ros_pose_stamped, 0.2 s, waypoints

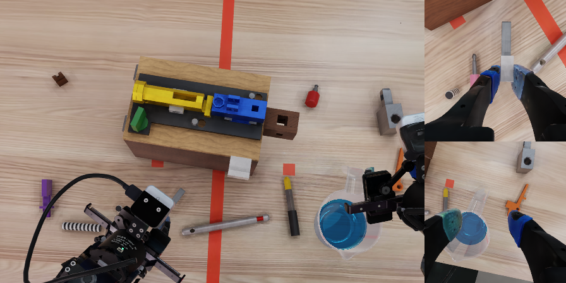R 260 -221 182, 49 8 -87, 22 -97 4, 48. L 196 84 47, 51 -32 -80, -54 -84 -1, 12. Camera 128 1 819, 24 1 -97, 6 -100 0
right_pose: {position: {x: 0.2602, y: -0.2209, z: 0.1815}, orientation: {x: -0.960, y: -0.112, z: -0.255, w: 0.010}}
right_gripper: {position: 0.0478}
left_pose: {position: {x: 0.1962, y: 0.0836, z: 0.0467}, orientation: {x: 0.909, y: -0.269, z: 0.307, w: 0.086}}
left_gripper: {position: 0.0117}

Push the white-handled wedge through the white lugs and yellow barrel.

right_pose: {position: {x: 0.2600, y: -0.2210, z: 0.1825}, orientation: {x: -0.961, y: -0.112, z: -0.255, w: 0.010}}
right_gripper: {position: 0.0487}
left_pose: {position: {x: 0.1947, y: 0.0849, z: 0.0472}, orientation: {x: 0.912, y: -0.269, z: 0.298, w: 0.087}}
left_gripper: {position: 0.0000}
